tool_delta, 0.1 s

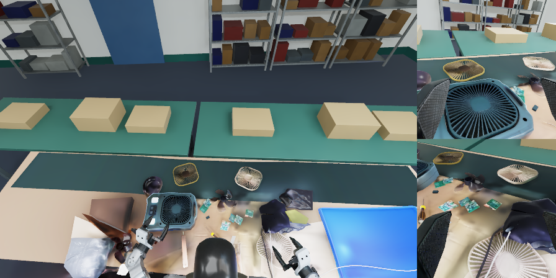R 287 884 222, -40 26 88, 92 4 40, 82. L -233 878 316, 41 2 91, 91 -10 -41, 82. Camera 1081, -1 74 68, 100 2 0

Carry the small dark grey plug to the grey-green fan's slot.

L513512543497513493500
